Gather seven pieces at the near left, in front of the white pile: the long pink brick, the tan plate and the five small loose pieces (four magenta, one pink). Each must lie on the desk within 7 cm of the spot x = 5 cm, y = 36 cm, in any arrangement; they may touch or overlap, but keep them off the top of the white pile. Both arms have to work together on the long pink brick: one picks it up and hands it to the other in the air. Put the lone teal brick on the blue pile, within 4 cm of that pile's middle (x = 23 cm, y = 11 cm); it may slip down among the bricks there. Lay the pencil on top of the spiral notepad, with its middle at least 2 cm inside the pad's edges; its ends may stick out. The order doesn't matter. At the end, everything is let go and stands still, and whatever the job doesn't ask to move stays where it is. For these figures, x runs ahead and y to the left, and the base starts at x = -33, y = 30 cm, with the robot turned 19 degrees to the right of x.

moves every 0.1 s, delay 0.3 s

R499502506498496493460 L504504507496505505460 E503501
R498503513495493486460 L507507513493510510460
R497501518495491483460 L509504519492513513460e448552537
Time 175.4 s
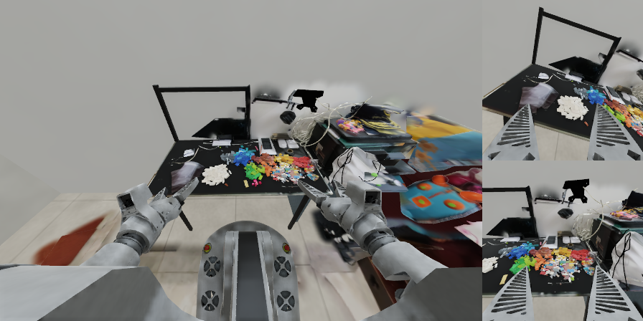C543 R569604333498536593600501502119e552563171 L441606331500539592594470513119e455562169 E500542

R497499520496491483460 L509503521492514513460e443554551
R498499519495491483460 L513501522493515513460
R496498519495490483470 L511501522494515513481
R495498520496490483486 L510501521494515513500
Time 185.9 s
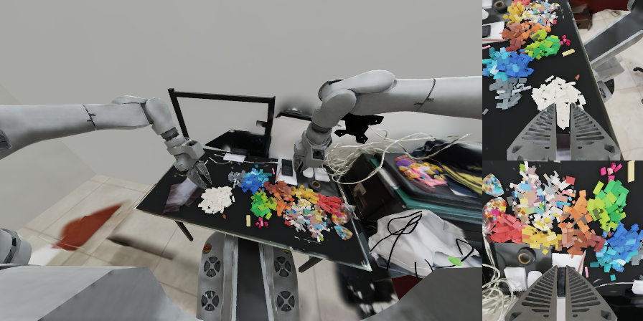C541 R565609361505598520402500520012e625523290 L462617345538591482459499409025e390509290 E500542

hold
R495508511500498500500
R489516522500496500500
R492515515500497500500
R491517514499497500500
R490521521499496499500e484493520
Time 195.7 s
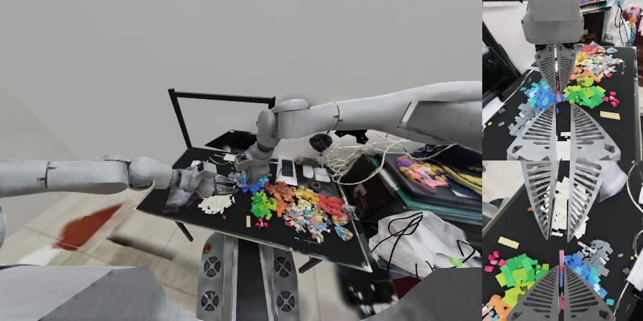C541 R508623351482598512464482591006e598534313 L495618343574560531526517405025e382510273 E500542

R497504493499504501500 Le503494506
R497503493499503501500 L500497504
R497503493499503500500e496502501
R497503493499504500500e495501502 L500501498
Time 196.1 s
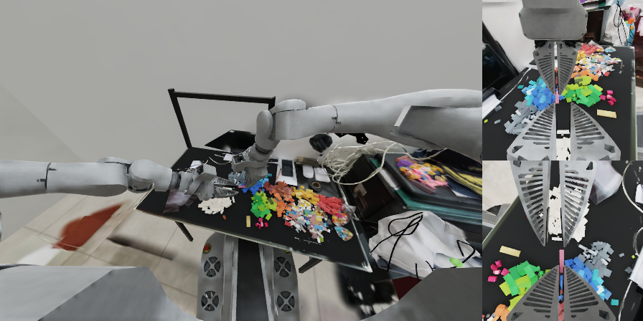C541 R505623349481597513470482594006e596537314 L494619342574561530526516405025e382510274 E500542

R498502496 L500501498
hold
R500502499
R500502499
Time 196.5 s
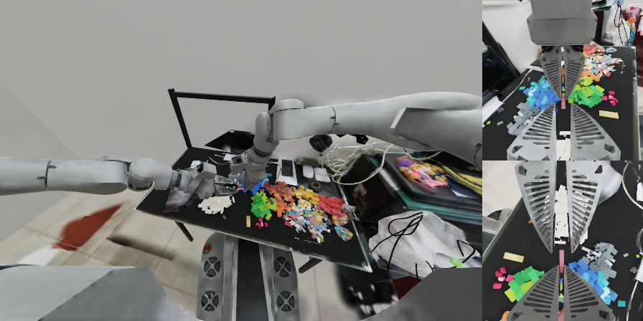C541 R504623346480597512475483595006e595538314 L494618342574560530526517405025e383509274 E500542

R501502499
R501502499
hold
hold
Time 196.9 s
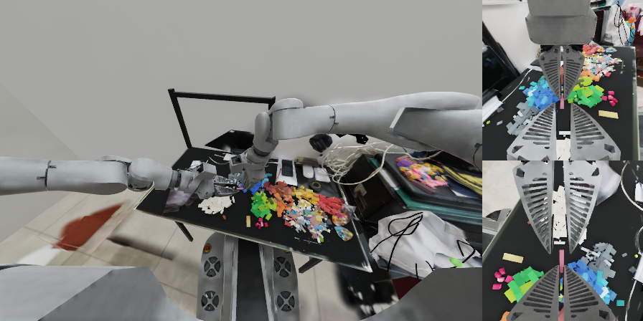C541 R504624346480597512475483595006e594538314 L494618342574560530526517405025e383509275 E500542

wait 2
L503503502
L506506504
L506507501
L505507499
L505505501
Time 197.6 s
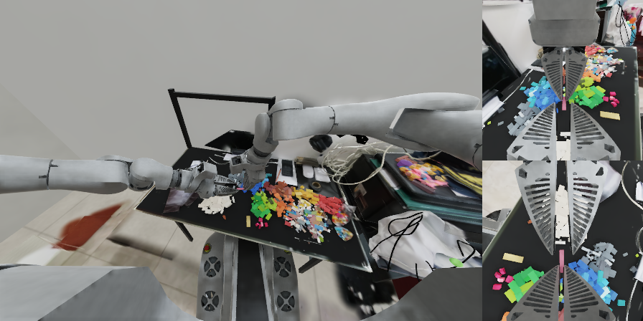C541 R504624346481597512475483595006e594538314 L495618343574560531526517405025e383508276 E500542

L505505501
L504505500
L504505500
L504504500e506497511
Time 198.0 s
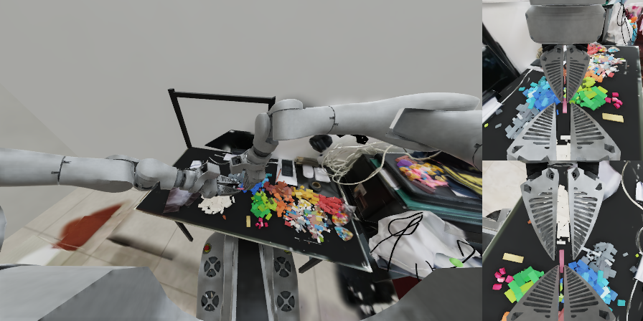C541 R504624346481597512475483595006e594538314 L497620344574560531526517405025e386507282 E500542

L503503499e505497509
L501502500
L500500501501501500495
L500501500500500500495
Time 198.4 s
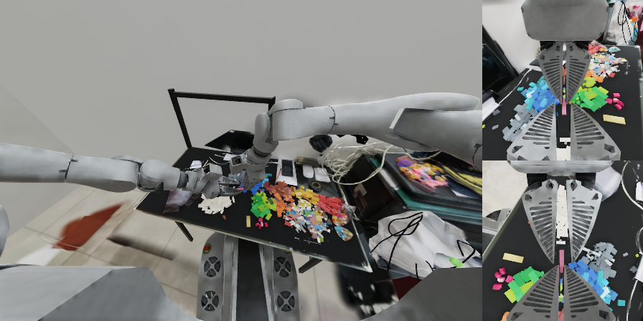C541 R504624346481597512475483595006e594538314 L499621344574560531526517405025e387507285 E500542

L500501499500500500494
L500501499500501501494
L500501499500500500494
L500501499500500500495
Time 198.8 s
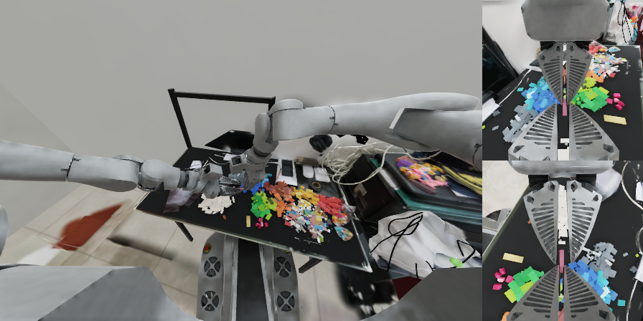C541 R504624346481597512475483595006e594538314 L499621345574560531526517405019e388507286 E500542

L500500500500500500495
L500500500500500500495
L500500500500500500495
L500500501500500500495
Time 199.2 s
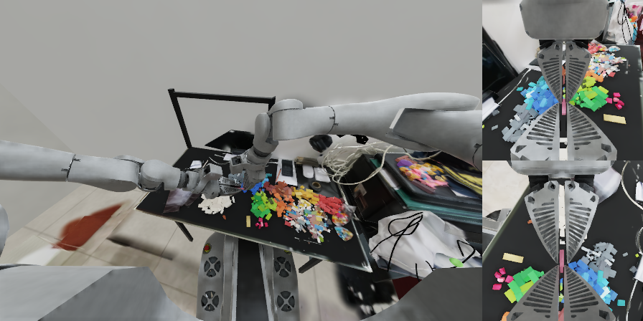C541 R504624346480597512475483595006e594538314 L499622345574560530526517405009e388507286 E500542

L500500501500500500495
L500500500500500500495
L500500500500500500507
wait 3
R500500500500500500519
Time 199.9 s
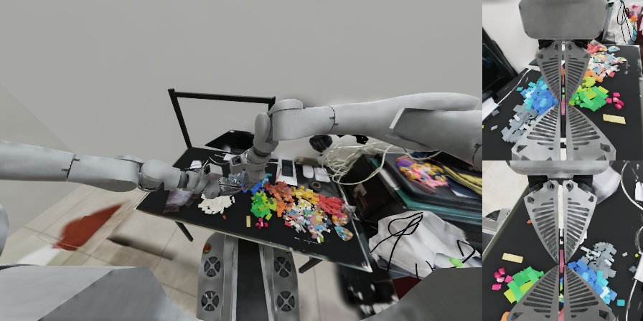C541 R504624346480597513475483595006e594538314 L499622345574560530526517405006e388507286 E500542

R500500500500500500519
R500500500500500500513
hold
hold
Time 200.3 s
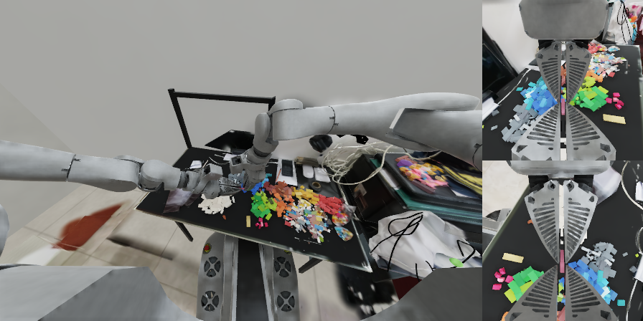C541 R504624346481597512475483595016e594538314 L499622345574560530526517405006e388507286 E500542

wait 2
R509496506501497500500 L487495495500501500500
R518492511501494499500 L474491489500503500500
R518489516502494499500 L474487496
R510491520504492498500 L474492498500504499500
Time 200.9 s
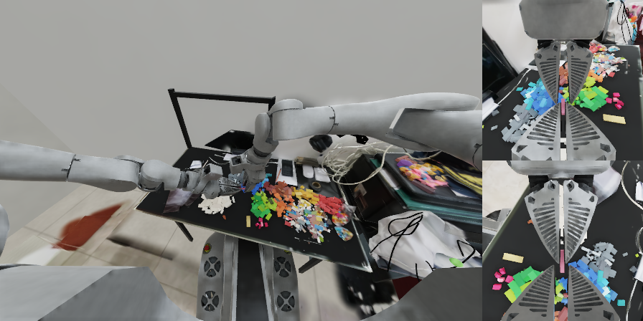C541 R505624345481597511473484595023e596537314 L497622342574561529524516404006e386507283 E500542

R507496523505489496500 L470501491498508498500
R504497524505488496500 L467505488497509498500e496509488
R502497524504487497500 L468507485497510498500e498507496
R502498523504487497500 L468510482496510498500
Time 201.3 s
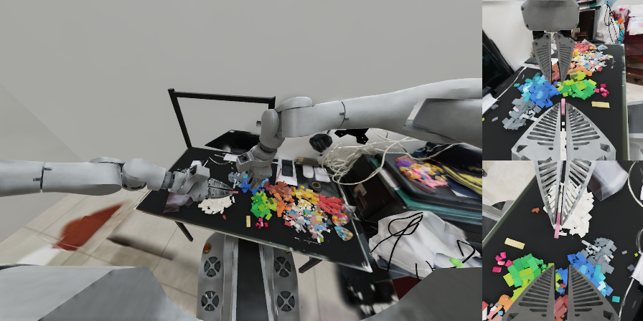C541 R510623349482598511464483592023e600532313 L488620338576561523518514403006e382509273 E500542

R503498523504487496500 L468513478495510499500
R503498522504487496500 L469511480495511499500
R503499522505487496500 L469510481496511498500
R503499521505487496500 L469512479496511499500
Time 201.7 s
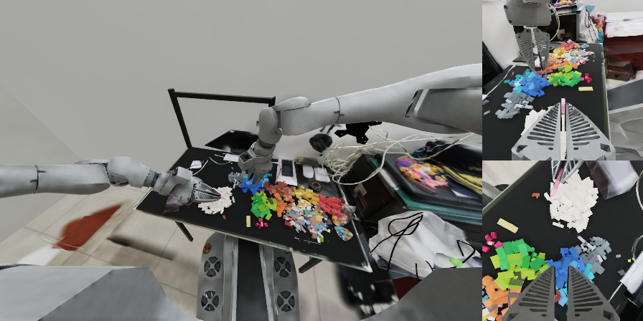C541 R512624357485598512448482583023e600527314 L475623332580559509504510401006e382511273 E500542

R503499521504487496500 L469515478495511499500
R503499523504486496500 L470516480495511498500
R504500521504487496500 L473518479495510499500
R505501523504485495500e492487505 L483524484497507500500
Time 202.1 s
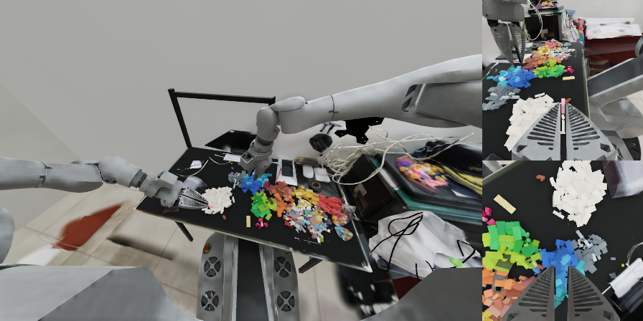C541 R513624364488598515433481572023e598524315 L463626325581558494489505401006e386513282 E500542

R505501527505482494500e489487506 L492528491498504500500
R503497533506480494500 L498524493
R504499531505480494500 L500518494
R505501530505481494500 L501510497
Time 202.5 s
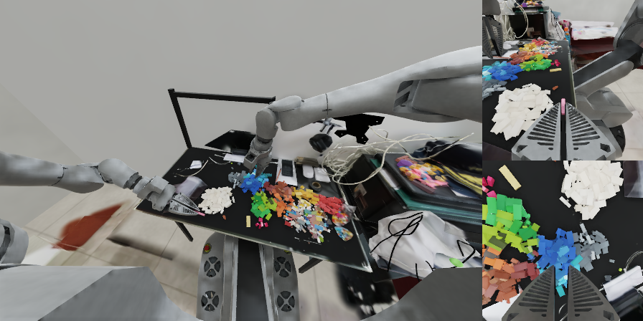C541 R515626371491598517419483556023e596522317 L454633321581556483478501402006e391520292 E500542

R505502529505481494500 L500508499
R505504530505481494500 L500505500
R506505531505480494500 L501503500
R508509531505480494500 L501501500
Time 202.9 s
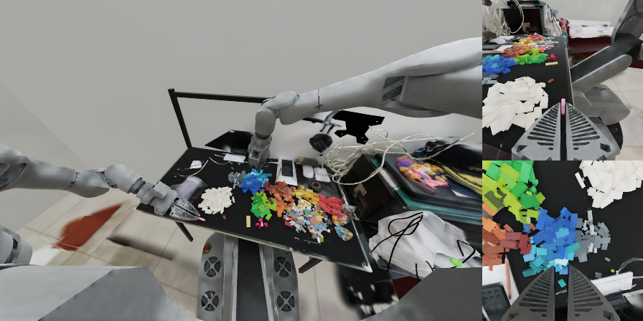C541 R517627383494598521406488532023e591520319 L453639319580556480477499403006e394526295 E500542

R509514530504481494500 L501501501
R509517528503483494500 L501500501501499499514
R509518527503484495500 L501499501501499499511
R505512514502491497500 L499489501502500507507
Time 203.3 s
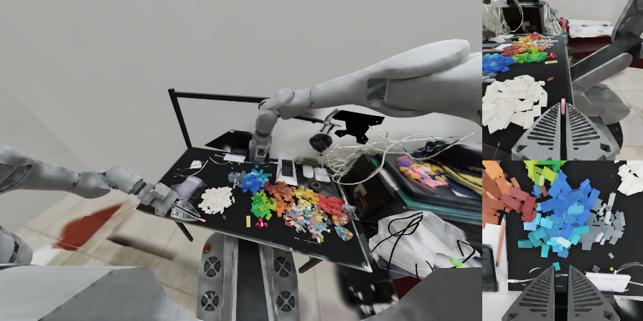C541 R520630396495596528400494504023e585521321 L453641318580556480476499403006e395527296 E500542

R503506502500497499500 L497478500503500515500
R501502499 L506466514507498517507
R502501500 L514465518508497517507
R502501500 L527475517507496514500
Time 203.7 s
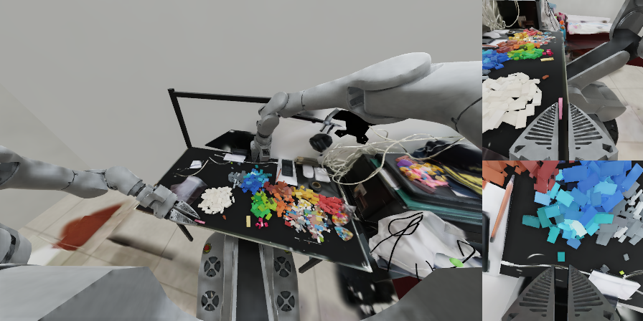C541 R522635404495595531401499488023e578524322 L452641315576562479476497403016e392522292 E500542

R502501500 L538484515506495511500e491488473
L537494506503495510500e497493490
L537498500501495510500
L536501496501496510500
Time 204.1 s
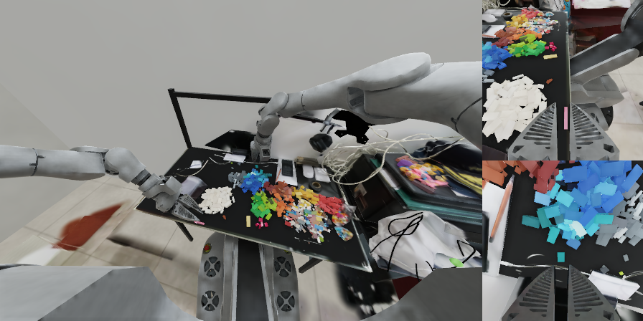C541 R522635404495595530401499487023e578524322 L458633317561578485480497402022e384504277 E500542

L536503492500497510500
L535505489499497511500
L534507487499497511500
L533509485498497511500
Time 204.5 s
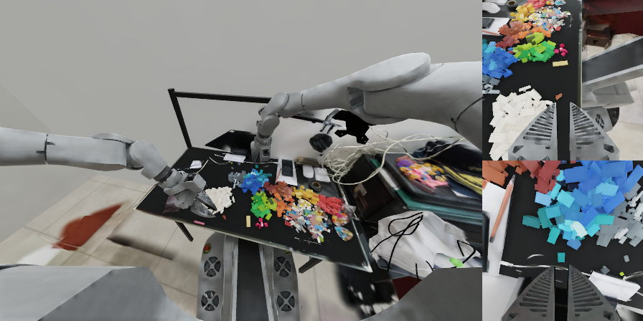C541 R523635404495595530401499487023e578524322 L475631320549587494489499401022e388498283 E500542

L532509485498497512500
L532509485499498512500
L531509485499498512500e550508541
L531509487499498512500e554512537
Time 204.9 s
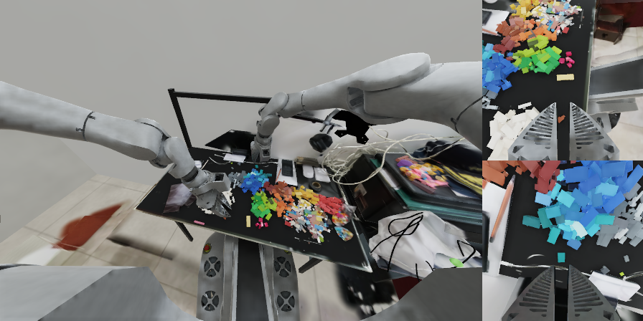C541 R523635404495595530401499487023e578524322 L491631320537593497497498400022e402493300 E500542

L530511488499497512500
L532509490500497511500
L534506493500498510500
L531505495500498509500
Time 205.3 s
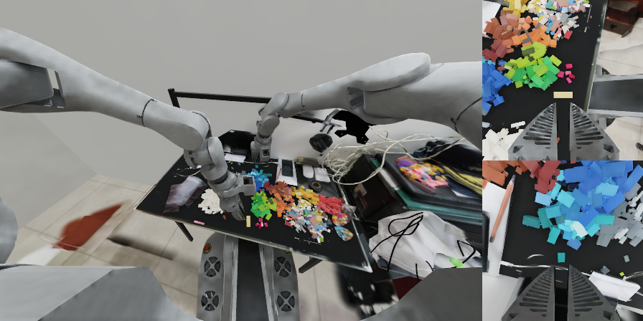C541 R523635404495595530401499487023e578524322 L504633316523597498503497400022e424494314 E500542

L526504497501498508500
L521503498501499507500
L514502499501500504500
L511502499501499503500
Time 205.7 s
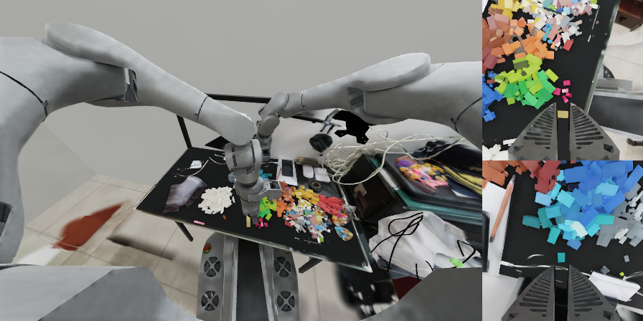C541 R523635404495595530401499487023e578524322 L515634315512599499508498400022e444495320 E500542

L509501498500499504500
L509501499500499503500
L508500500500499503500
L506500500
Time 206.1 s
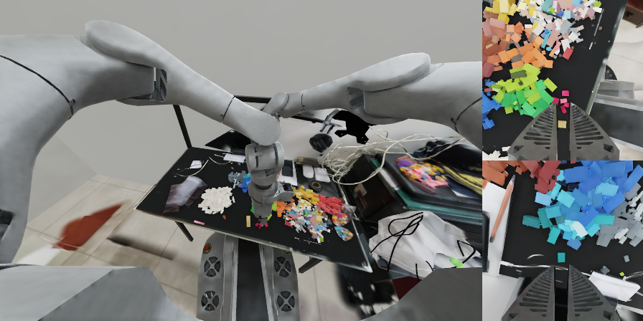C541 R523635404495595530401499487023e578524322 L522635314505600500510499401022e458495320 E500542

L506500501501500502500
L505500500
L505500500500499502500
L504500501
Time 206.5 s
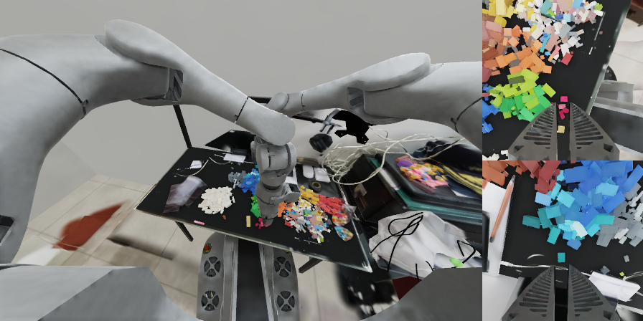C541 R523635404495595530401499487023e578524322 L525636313503600499511499401022e464495319 E500542

L502500501
hold
hold
hold
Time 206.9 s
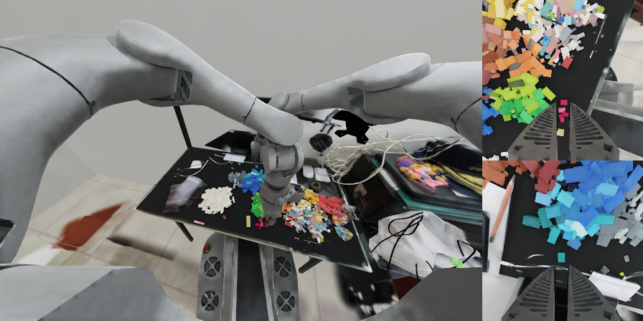C541 R523635404495595530401499487023e578524322 L527636314501600500512500401022e468495319 E500542

hold
L500499500500498501500
L500499500500496501500
hold
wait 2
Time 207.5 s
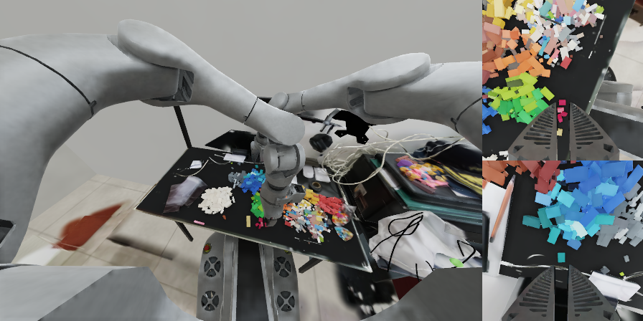C541 R523635404495595530401499487023e578524322 L527635313500600499514499401022e469495318 E500542

hold
hold
hold
R501509499500500499507 L500505500
R501517499500501499507 L500510500501501500500
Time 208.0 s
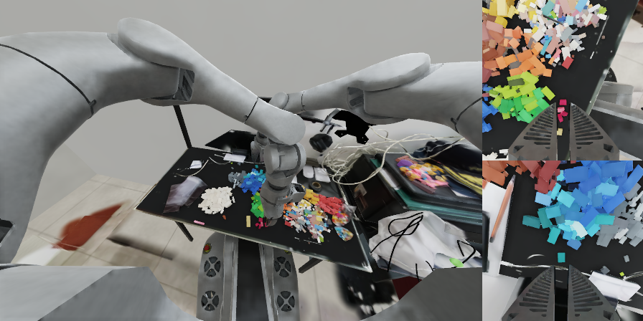C541 R523635404495595530401499487023e578525322 L527635313500600499515499401022e469495318 E500542

R500517499500501500505 L500512500
R499512501 L501512499
R500508501 L501511499
R500505501 L501510499
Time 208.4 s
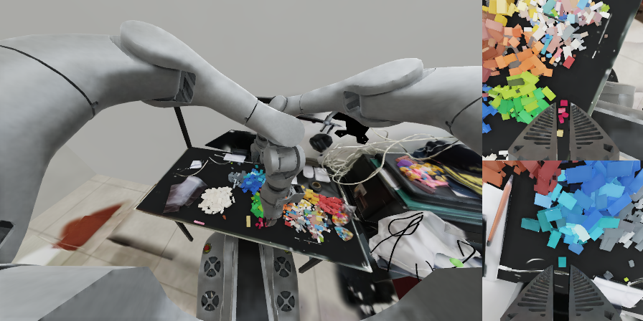C541 R523640403496595530401500487029e577527322 L526638314500600500515500401022e469496318 E500542

R500504502 L500508499
R499503502 L500506499
R499503502 L501505499
R500502502 L501504499
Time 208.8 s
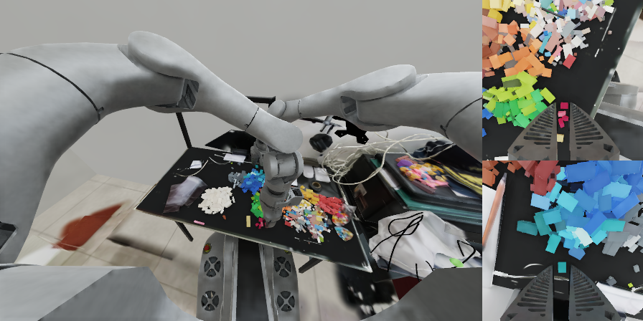C541 R523642403496595530401500487029e577529322 L526641314500600501515501401022e470498319 E500542

R500501502 L501503499
R500501502 L500503500
R500501502 L500503500
R500501502 L501502500
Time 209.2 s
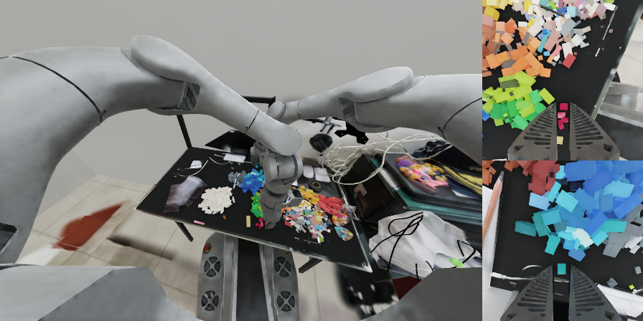C541 R523643403496595530401500487029e577529322 L527642313500600501515501401022e470499319 E500542

R500501502501500500495 L501502500499501500495
R500501502501500500495 L500502500500501500495
R500501502500500500494 L499501499500500500494
R501498501500501500494e499503500 L500500498500500500494
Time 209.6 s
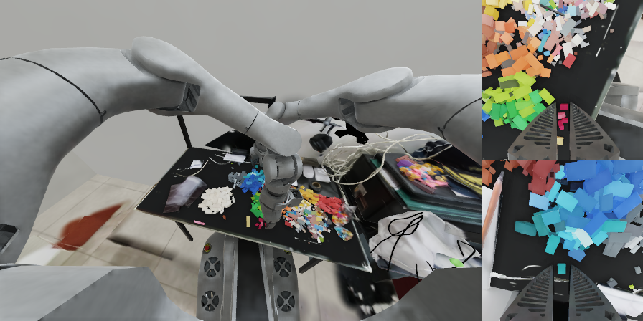C541 R523643403496595530401500487029e576529322 L527643314500600500515500401021e470500319 E500542

R500498500500501500494 L500500498499500500494
R501499500500500500494 L500500498499500500495
R500499501500500500494 L500500500500500500495
R499499500500500501494 L500500501500500500495
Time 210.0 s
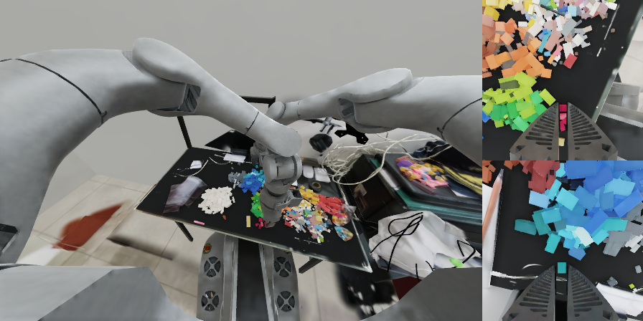C541 R523643404496595530401500487020e576530322 L527643314500600501514501401013e471500319 E500542

R499499500500500501495 L500500501500500500507
R499499500500500500495
R498499501500500500495
R499499501500500500495
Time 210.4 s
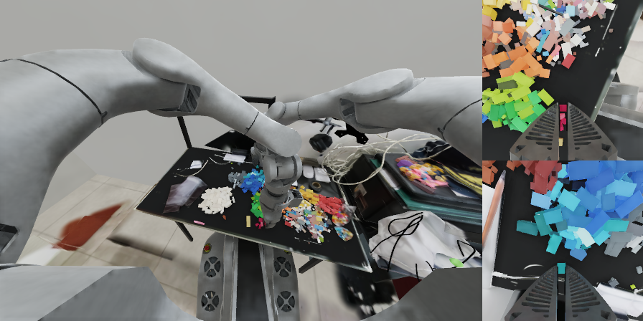C541 R524643404497595530401500487012e577530321 L527643313500600500514500401013e471500319 E500542

R500500500500500500495
R500500499500500500495
R499492500500500500507 L500494500
R500483501 L500488500
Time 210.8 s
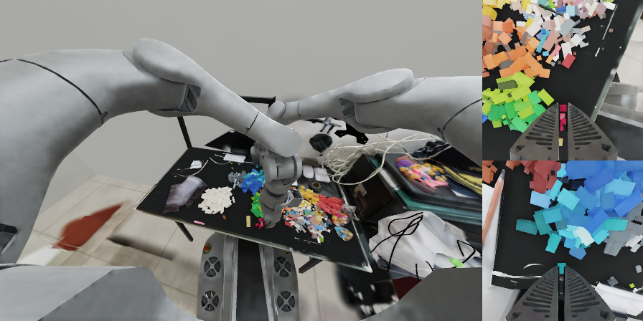C541 R523643404496595530401500487008e577530321 L527643313500600500514500401013e470500319 E500542

R500474502 L500481500
R501469502 L499477500
R501479502 L499485500
R501490502 L499494500
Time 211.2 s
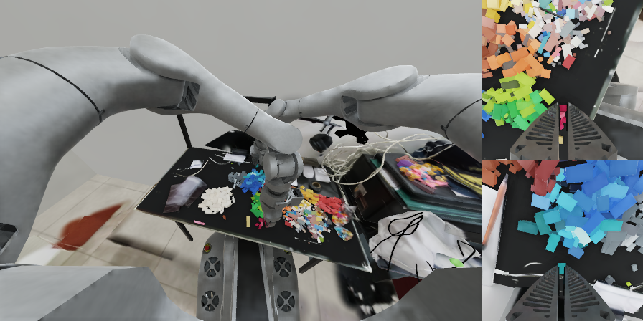C541 R523640403496595530401500487008e577528322 L527641314500600500514500401013e470498319 E500542

R500497501 L499498498
R500497501 L499499498
R500497501
R500497501
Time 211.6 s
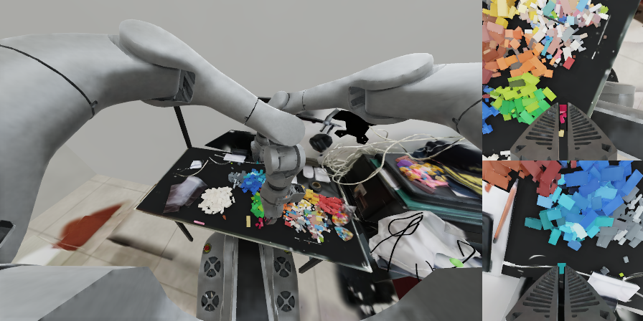C541 R523634403496595530401500487008e579524322 L527636314500600500514500401013e469495318 E500542

R500498501
hold
hold
hold
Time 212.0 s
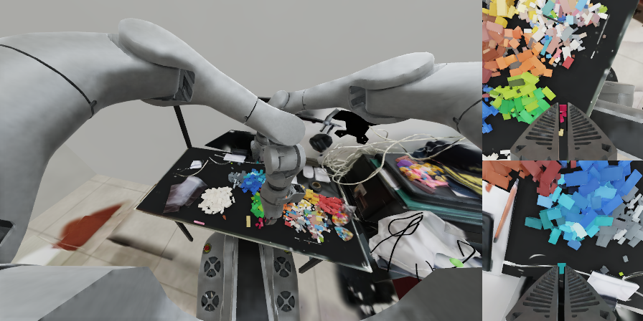C541 R523634403496595530401500487008e579524322 L527636314500600500514500401013e469495318 E500542

R500507500
R500513500
R500519499
R501521500
R501518500
R501515499
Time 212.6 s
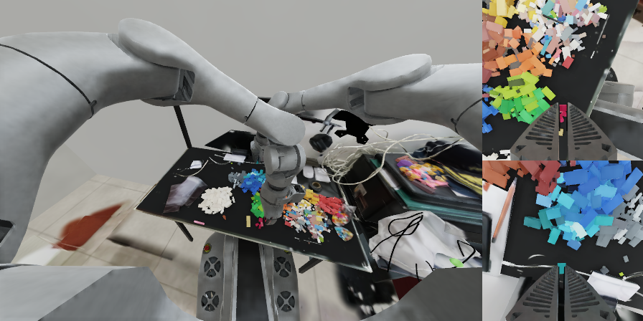C541 R523635404496595530401500487008e578525322 L527636313500600500514500401013e469495318 E500542

R501512499
R501510499
R501508500
R501507500
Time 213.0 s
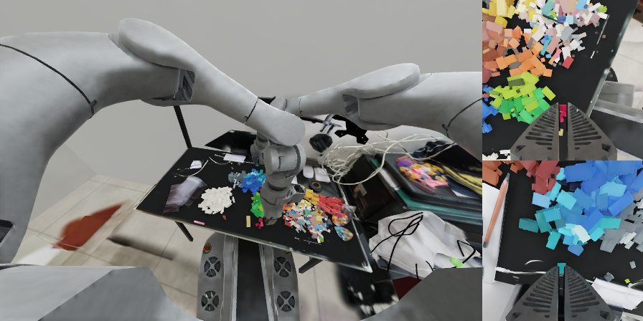C541 R523640404496595530401500487008e577528322 L527636313500600500514500401013e469495318 E500542

R501506500500500500514
R501505500500500500513
R501505500500500500509
R501505499
